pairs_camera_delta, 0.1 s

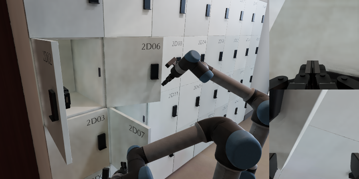R 216 -57 1231, -38 45 81, 62 -53 58, 85. L -49 424 941, 12 14 98, 6 -99 13, 1. Camera 888, 0 -95 -30

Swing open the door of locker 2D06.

R: position x=+14 y=+9 z=+28 rotation rx=-1.3 ry=-7.6 rz=-6.7 grip=-1 | L: position x=+0 y=+0 z=+0 grip=-1
